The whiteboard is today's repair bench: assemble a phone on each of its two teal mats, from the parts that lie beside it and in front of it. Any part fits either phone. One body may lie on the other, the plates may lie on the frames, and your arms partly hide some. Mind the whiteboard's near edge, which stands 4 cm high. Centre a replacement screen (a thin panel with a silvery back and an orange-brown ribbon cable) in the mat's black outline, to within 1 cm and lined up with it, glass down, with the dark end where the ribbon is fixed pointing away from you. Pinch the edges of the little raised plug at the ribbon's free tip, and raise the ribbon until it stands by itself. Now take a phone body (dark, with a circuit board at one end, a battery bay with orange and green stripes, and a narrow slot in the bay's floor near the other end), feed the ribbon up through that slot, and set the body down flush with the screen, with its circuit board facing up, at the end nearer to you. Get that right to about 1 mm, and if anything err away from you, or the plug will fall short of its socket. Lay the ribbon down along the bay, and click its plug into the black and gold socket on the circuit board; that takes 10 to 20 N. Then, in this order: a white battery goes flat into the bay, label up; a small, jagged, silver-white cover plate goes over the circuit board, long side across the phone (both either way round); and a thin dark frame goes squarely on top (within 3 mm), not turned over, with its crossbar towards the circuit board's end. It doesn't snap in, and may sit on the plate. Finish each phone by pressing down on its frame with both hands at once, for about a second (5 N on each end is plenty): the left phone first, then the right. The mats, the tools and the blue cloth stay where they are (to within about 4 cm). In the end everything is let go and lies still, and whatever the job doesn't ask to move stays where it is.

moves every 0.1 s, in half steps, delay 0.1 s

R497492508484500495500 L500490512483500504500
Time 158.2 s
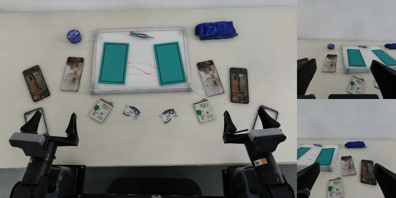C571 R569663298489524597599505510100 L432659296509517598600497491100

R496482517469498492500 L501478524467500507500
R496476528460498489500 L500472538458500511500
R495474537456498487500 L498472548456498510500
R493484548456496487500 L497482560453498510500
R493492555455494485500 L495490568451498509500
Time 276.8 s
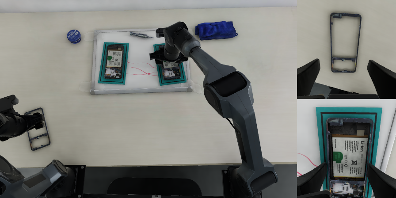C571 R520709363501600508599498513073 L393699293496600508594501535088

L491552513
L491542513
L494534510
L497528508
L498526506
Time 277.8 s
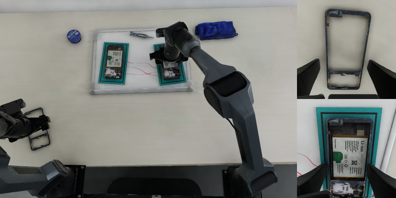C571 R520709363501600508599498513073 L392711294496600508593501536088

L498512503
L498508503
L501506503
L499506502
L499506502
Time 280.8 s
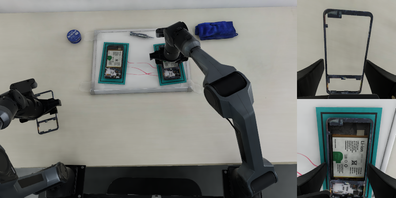C571 R520709363501600508599498513073 L405698307497600509596500529073

L543492551500506500490
L553490562500508500490
L538490545500506500490
L539490544499506502490
L545492548499508502490
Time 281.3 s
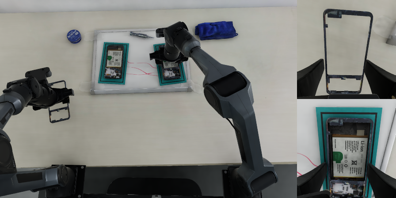C571 R520709363501600508599498513073 L416698318498600509597500523073

L555492559499510502490
L537492542
L537490542500506500490
L544490547500506500490
L555490559500508500490
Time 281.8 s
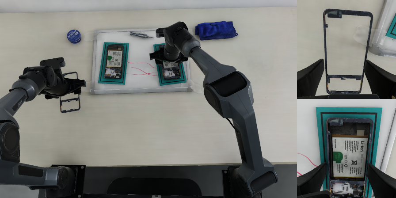C571 R520709363501600508599498513073 L425698327498600509598500517073

L540490542502506501490
L539490544501506503490
L545490548499508502490
L555490559500510500490
L539490544500506500490
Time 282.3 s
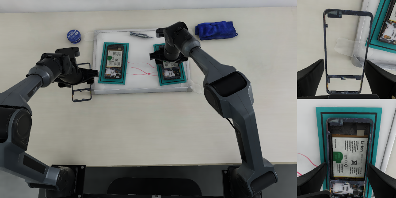C571 R520709363501600508599498513073 L436698337499600509599500511073

L540490542500506500490
L545490548499506502490
L555488559500510500490
L540488542500506500490
L538488541500506500490
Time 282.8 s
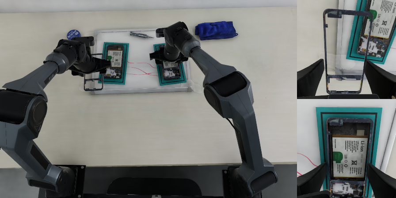C571 R520709363501600508599498513073 L446698348499600509600500505073

L545488548499508502490
L555488559500510500490
L540486542502508501490
L534496536
L531504534499504502490
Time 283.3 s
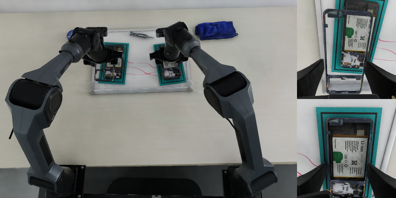C571 R520709363501600508599498513073 L456699357500600509600500499073

L532506535500504500490
L522502526
L511504516
L506508513
L502508511
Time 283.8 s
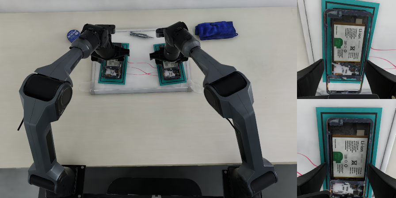C571 R520709363501600508599498513073 L461703362500600508600500497073

L504506512
L505502515
L506500516
L506500516
L506500516
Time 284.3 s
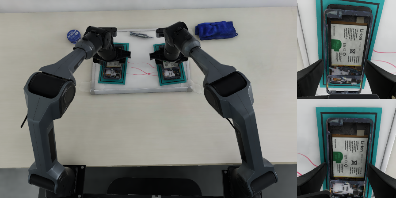C571 R520709363501600508599498513073 L462707362499600507600501497073

L502494515
L501490513
L501486513
L501484513
L500484512
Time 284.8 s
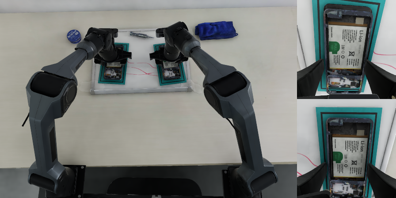C571 R520709363501600508599498513073 L462709363500600507600501497073

L500484512
L499488509
L498490506
L498492503
L498494503
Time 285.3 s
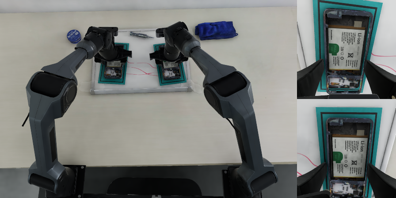C571 R520709363501600508599498513073 L463708364500600508600500497073

L499494502
L499494502
L497496501
hold
hold
hold
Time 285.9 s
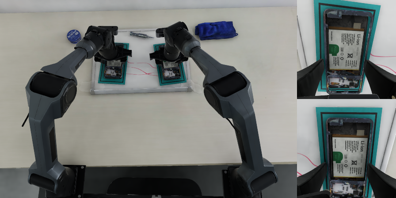C571 R520709363501600508599498513073 L463707364500600509600500497073

hold
L498504499
L500508500
L500508500
L500510500
L500512500
L500512500
L500512500
L500512500
L500512500
L500512500
L498510499
L498506499
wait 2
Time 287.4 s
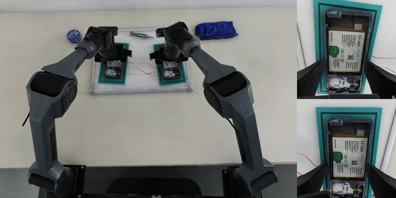C571 R520709363501600508599498513073 L463708365500600509600500497073

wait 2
R500500500500500500514 L501502498502500501514
R500500500500500500514 L501502498502500501514
R500500500500500500509 L501500498500500500509
L503496499
L503494502
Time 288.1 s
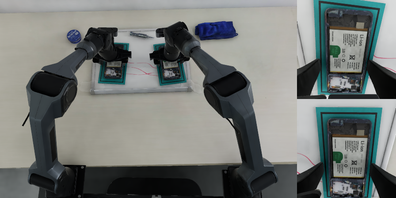C571 R520709363501600508599498513086 L462709364500600509600501497085

L503496502
L502496501
L502496501
R497480501 L502474504
R494458498 L503452507
R469460490503490502460 L502450534507512500460
R445466482507480504460 L503458559512522500460
R435474480508476505460 L501472565513526499460
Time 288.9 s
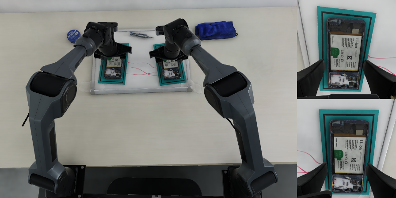C571 R520706363501600508599498513071 L463704367500599510600500497071

R420480477510470506460 L499490568512528500460
R412484477512468508462 L496500569510530499462
R414486479512468508478 L497502564510528499480
R411484479512468508500 L498518541504520500500
R409482480512466510500 L498532522502510501500
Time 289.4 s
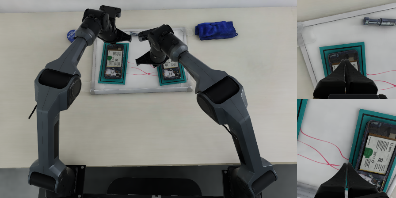C571 R505703358497599513594499533000 L464700384504597522597501476000

R410484481512468510500 L499540509
R409488480512468510500 L500530504
R408492477511468509500 L501514506
R412494477509468508500 L501504506
R411496476509468508500 L500502504
